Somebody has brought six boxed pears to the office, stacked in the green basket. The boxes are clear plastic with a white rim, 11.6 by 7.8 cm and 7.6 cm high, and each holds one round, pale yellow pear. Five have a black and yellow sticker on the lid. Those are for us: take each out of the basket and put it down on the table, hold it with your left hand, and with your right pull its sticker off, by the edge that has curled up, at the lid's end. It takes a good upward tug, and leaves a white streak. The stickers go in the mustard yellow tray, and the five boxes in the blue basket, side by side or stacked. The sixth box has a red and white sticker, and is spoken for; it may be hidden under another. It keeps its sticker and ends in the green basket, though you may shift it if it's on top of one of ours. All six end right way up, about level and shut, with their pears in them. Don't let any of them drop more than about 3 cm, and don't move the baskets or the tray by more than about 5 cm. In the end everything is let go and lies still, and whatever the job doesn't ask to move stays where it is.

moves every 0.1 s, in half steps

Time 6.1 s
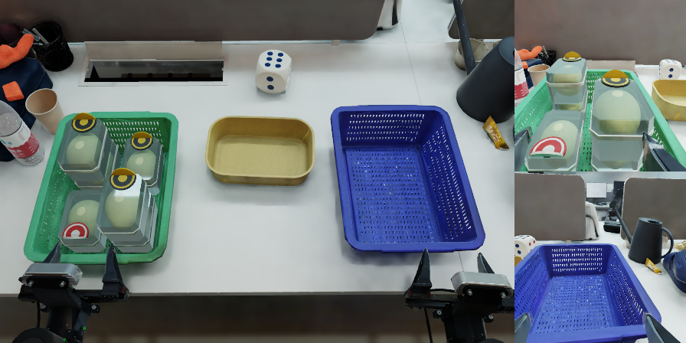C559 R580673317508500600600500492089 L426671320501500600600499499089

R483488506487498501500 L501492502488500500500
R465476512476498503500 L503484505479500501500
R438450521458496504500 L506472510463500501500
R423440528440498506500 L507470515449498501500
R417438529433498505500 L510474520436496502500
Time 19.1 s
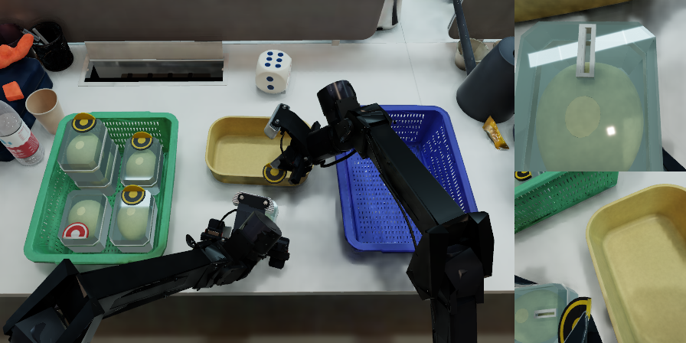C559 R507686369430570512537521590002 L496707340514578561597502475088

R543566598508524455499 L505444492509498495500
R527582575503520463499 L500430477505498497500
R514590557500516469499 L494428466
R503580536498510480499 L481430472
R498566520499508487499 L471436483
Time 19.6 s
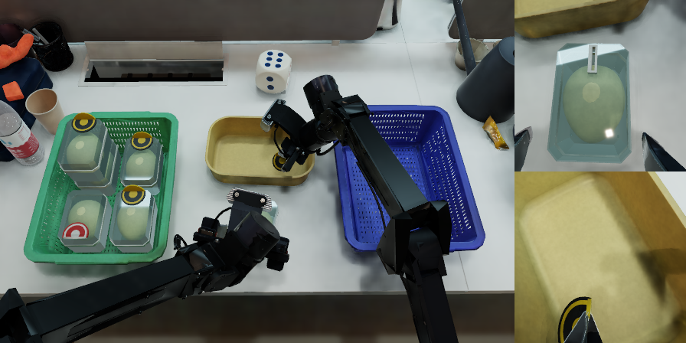C559 R511703383449583520550510586002 L494692334515576563597501475088

R497544511500506493499 L445448510498494501500
R496532512502504496499 L424456529496492500500
R499524510501502495523 L403456545491490501500
R503518505500502496523 L395452550491492501500
R504512502500502496515 L390448550491494501500
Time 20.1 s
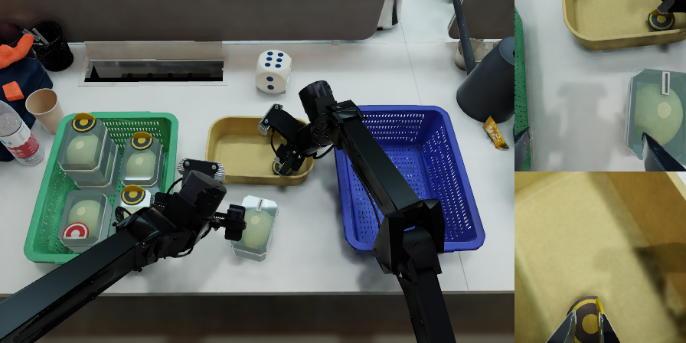C559 R510707385450584521551509586023 L472681343509580559599500485088

R504510502 L390450550491496501500
R507488500 L392450549489496502500
R512468497 L392452549489496502500
R514452492501506497500 L390458550488496500500
R515446486500510496500 L389464549488496500500
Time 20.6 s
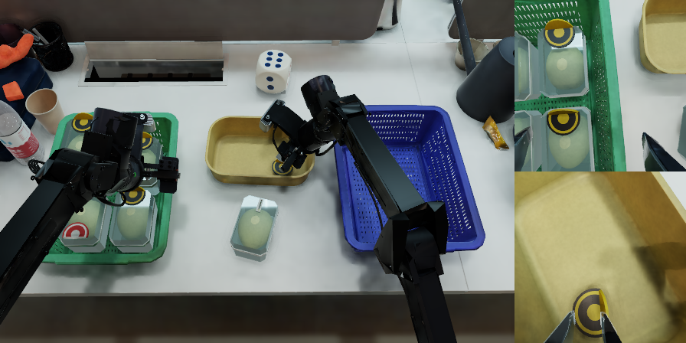C559 R512701383451585521552509585024 L443670357504584553600500493088

R503454470501526495500 L388468551488496500500
R491474454500538493500 L388472551488494500500
R472478438501556495500 L399484545490496499500
R465476430503570493500 L408492542490496499500
R465472423502582492540 L434500533492498498500
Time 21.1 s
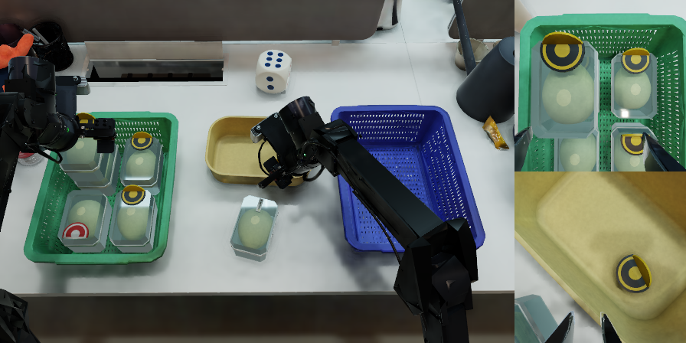C559 R507694366468588534579505561031 L416665369499589546600500501088

R467474419500586493540 L453504524
R473478413499588494540 L475504513
R480480409496590493532 L484500512499502498500
R484482416496584493519 L494498509
R489484425497576495507 L500498504
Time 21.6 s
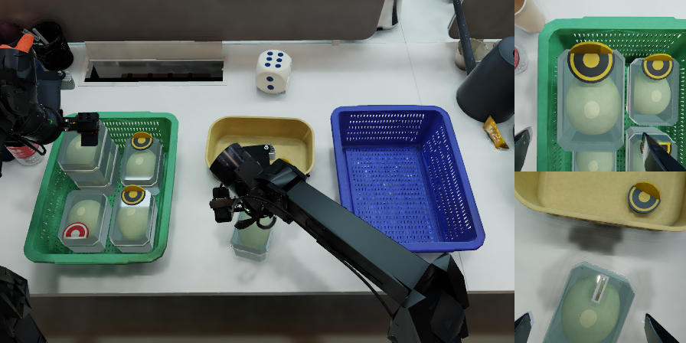C559 R497688344497590543600502504088 L410666372499590544600500501088

R497494445497560495500 L504498502
R503498458499546494500 L505496504
R505498478500532493500 L503496505
R506500487503522493500 L502496503
R510502497503514493500
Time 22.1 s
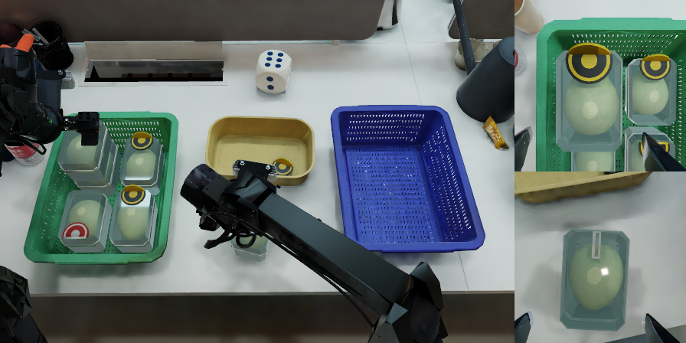C559 R495686335509592539597500477088 L410666372500590544600499501088

R508502502504508495500
R509502506504504495500
R507502508506502494500
R507502508506502494500
R507502508506502494500
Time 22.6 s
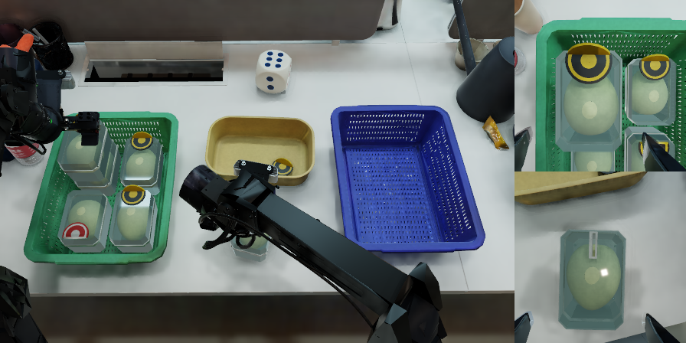C559 R495686335510591540597500475088 L410666372500590544600499501088

R505504504
R504504502
hold
hold
hold
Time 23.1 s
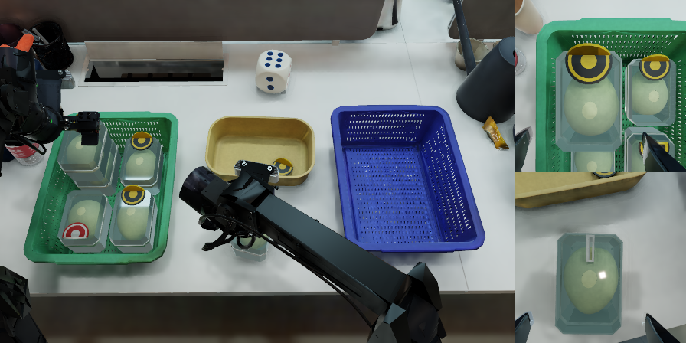C559 R496686336512590541597499475088 L410666372500590544600499501088

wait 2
R499522505500502500500 L500518500514498501500
R498542513500504500500 L499536498528498500500
R500560519 L497548511535498500500
R503564524500504500500 L496550528538498501500
R501560525 L497550534529496501500
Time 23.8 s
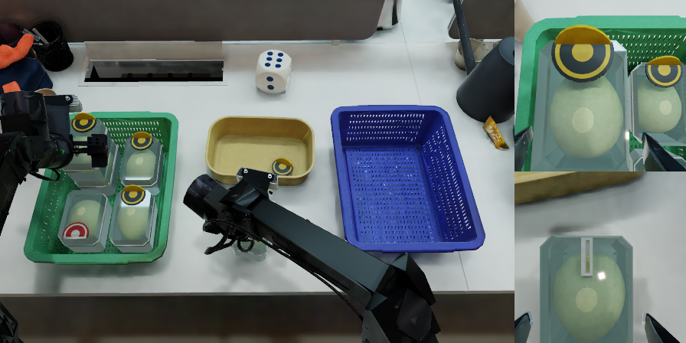C559 R496699339514591540596497472088 L411679373500581559600499501088

R502558522 L498544536519498500500
R500542516 L497526530512498500500
R500526512 L498524520
R500510507499500503475 L501514509502498499475
R500504504499500503475 L501508502502498499475
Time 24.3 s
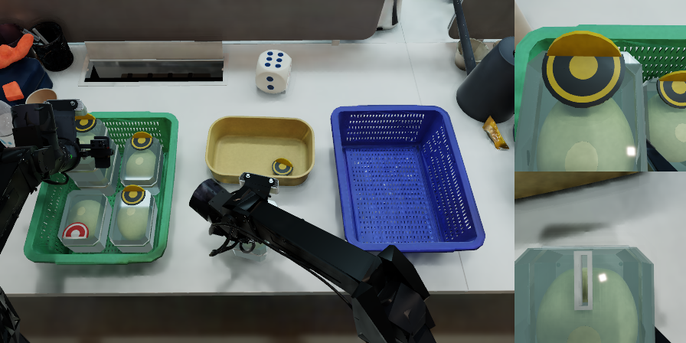C559 R497706341514590541596498471078 L410684377499576565600500502078

R500502500498500501486 L502504499502500499487
R498502501498500501486 L502504499500500500486
R498502501498500501486 L503504501500500500486
L502504499
hold
R500488500 L500486500
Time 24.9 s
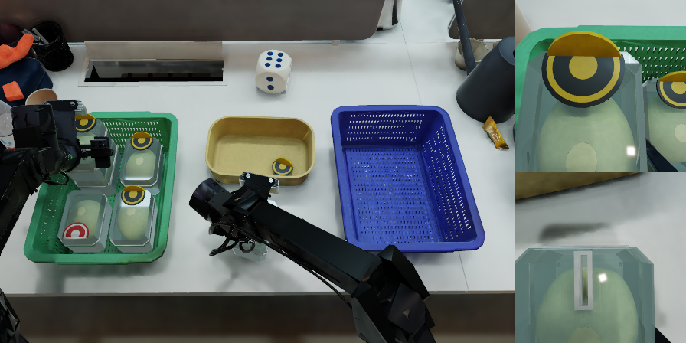C559 R497706341514590540596498471078 L410684377499576565600500502078

R500474500 L502466499
R500464500 L500460500
R501456502 L499454505
R501462502 L496460509507498500490
R501468502 L498470508507498500490
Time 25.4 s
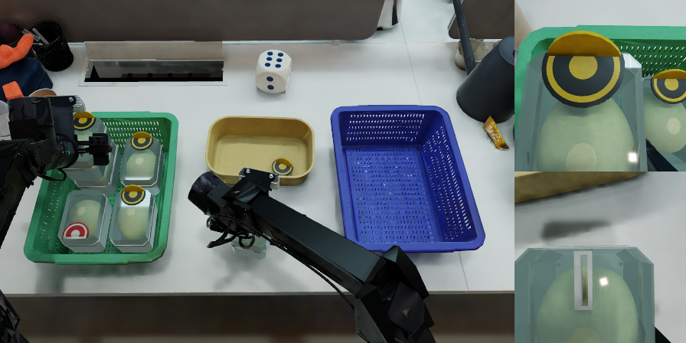C559 R497702341514592538596497471078 L410681376500578562600499502078

R499472503 L497476507507500500490
R499476503 L496474509508500502490
R499480503 L496474509508500502490
R499482503 L496474509508500502490
R499482503 L496476509507500500490
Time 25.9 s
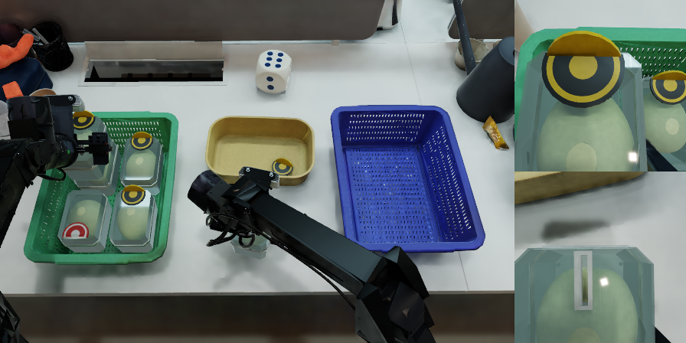C559 R497701341514592538596497471078 L410680377500578563600499502078

R499482503 L497482507
R499482503 L500490504
R500486504 L501496502
R500492504
R502496503
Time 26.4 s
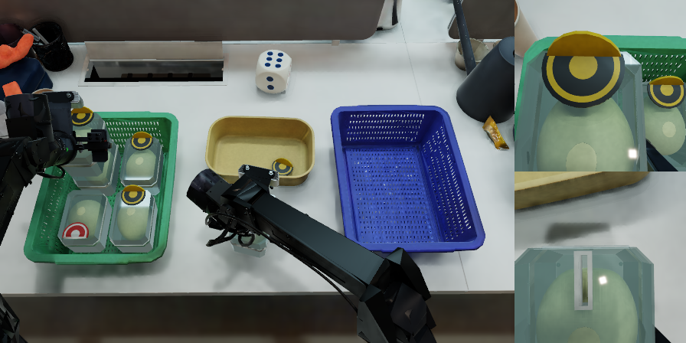C559 R496699341514591539596498471078 L410678377500577564600499502078

hold
hold
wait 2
R509480506500498500490 L519494493
R518462510500496500490 L536488485500502500490
R539432521501494502490 L568482470498506501490
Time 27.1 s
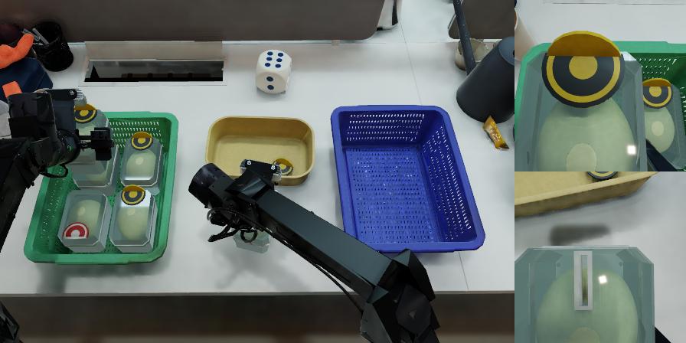C559 R498694342513591540596498473078 L415675376500575566600499500078

R553416529500492500490 L590484459496506500490
R573412540498488501490 L609484448496508500490
R586418546496486500490 L616484444496506500490
R599438552495484499490 L617490443494506501490
R607456557496484500490 L617496443494506501490
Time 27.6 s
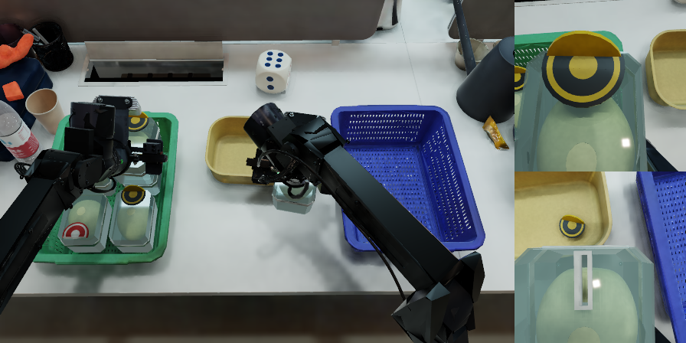C559 R520674355511590542598498479078 L444668365508575566600499490078

R611478559496484500490 L615512442495504503490
R609490565497484502490 L613522443495504503490
R605508570498482504490 L608544446496504505490
R604520571499482505490 L603560449496504505490
R596542570500480507490 L595580456499502505490
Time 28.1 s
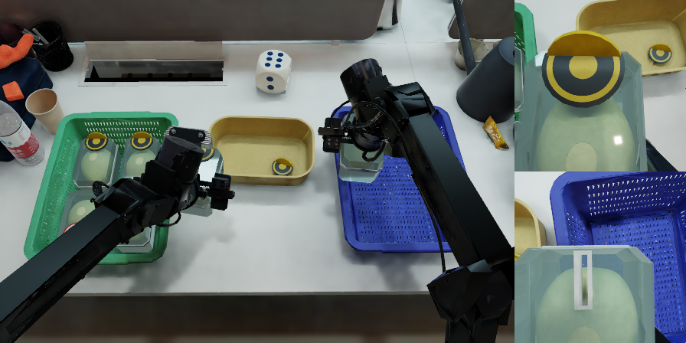C559 R550672370508591541599497487078 L474674352514576564598498481078

R593566568499480505490 L589590462500502504490
R578592563499480505490 L583598466500502504490
R566604558501480506490 L577598469500502504490
R540602546502482508490 L561590477503502505490
R522592536503486510490 L545582482503500505490
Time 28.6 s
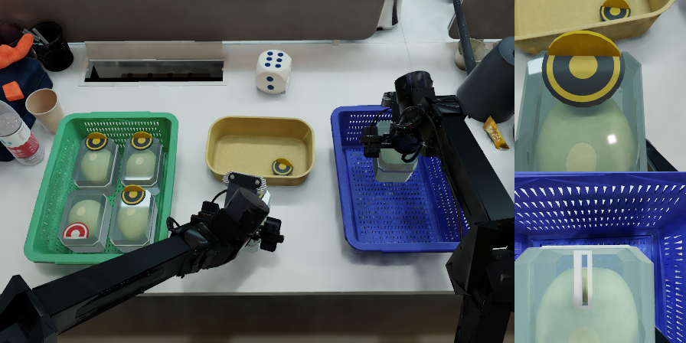C559 R571693380505592538600496496078 L495696343518577561596498474078

R502572527505488509490 L519564493503498505490
R495558522505492509490 L505554497503496505490
R489542516505494509490 L494542501504496507490
R488532512502496508490 L491536501504496507490
R487520510502496508490 L488524500502496508490
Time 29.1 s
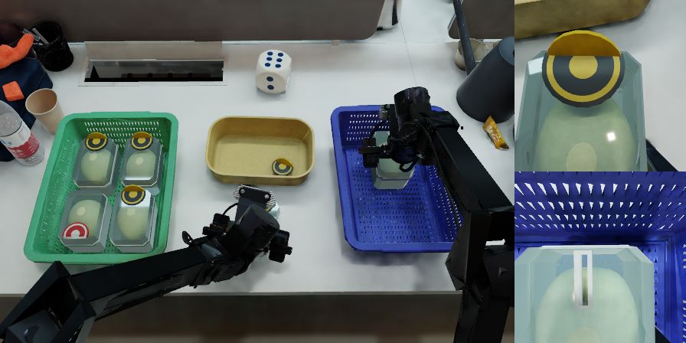C559 R572703381503592540600497499078 L498705342519576562596497473078

R489514509502496508490 L488514500502496508490
R489510509502496508514 L487514498500496507490
R488510507501496509512 L487514498500496507490
R490510506501496509509 L486514499500496507490
R489514502498498508500 L486514499500496507490
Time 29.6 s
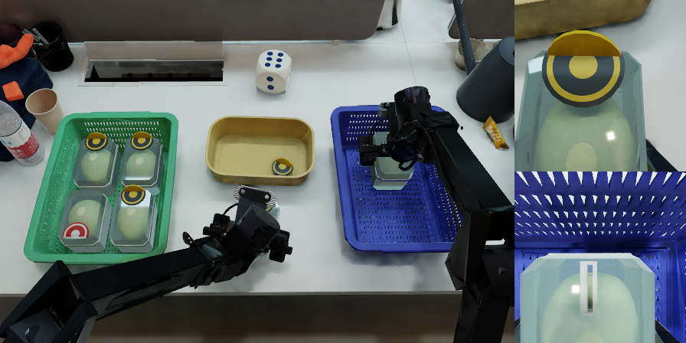C559 R571703383502591542600498500088 L498705342519575563597498474078

R492514498499498505500 L487512498500496507490
R496512498 L489512497500498507490
R496506498 L491512496
R498482492 L491510496
R499460487 L492510495
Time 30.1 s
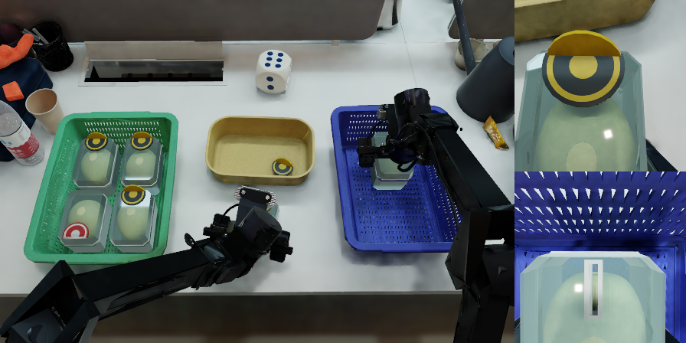C559 R571704382500591540600500500088 L498705342517575564597499475078

R498432478 L492510495
R498412473501498502500 L492510495
R473426467507484503500 L493508497
R449446463510470505500 L493508497
R410462459516450511500 L492508495
